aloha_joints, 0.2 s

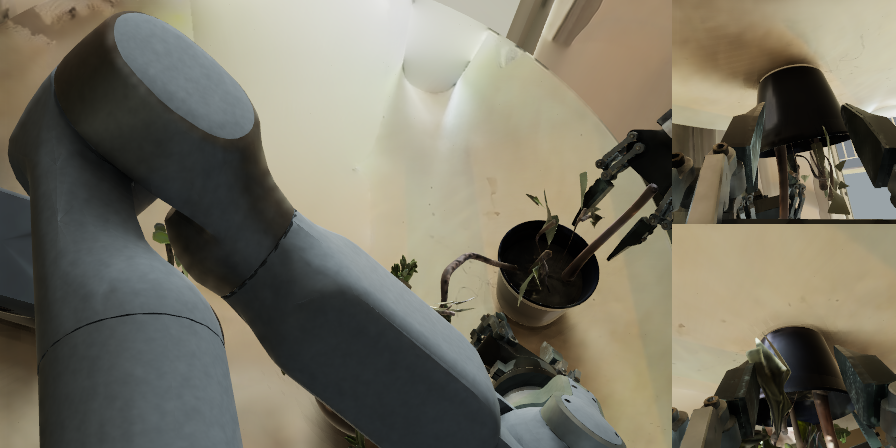R joints 29 50 -87 56 -136 -29 80, 502 -208 65, -32 48 -82, -83 -56 0, 50. L joints 156 84 -85 -120 72 9 78, 388 -103 63, 70 -29 -65, 53 83 19, 51. Camera -7 206 845, 55 -14 -82, -8 -99 12
[2.727, 1.465, -1.482, -2.094, 1.259, 0.154, 1.353, 0.58, 0.513, 0.874, -1.526, 0.980, -2.371, -0.509, 1.399, 0.57]

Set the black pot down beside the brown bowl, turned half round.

[2.728, 1.467, -1.467, -2.078, 1.260, 0.168, 1.341, 0.57, 0.505, 0.888, -1.527, 0.961, -2.365, -0.519, 1.410, 0.57]
